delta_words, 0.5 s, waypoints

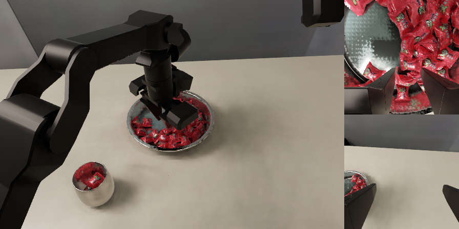R 262 155 381, -8 63 77, 99 1 10, 86. L -32 415 401, 3 100 2, 66 0 -75, 33. Camera 464, -2 70 71, 100 3 0

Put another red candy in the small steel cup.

R right 0 L down 30 away 2 tipaway 0
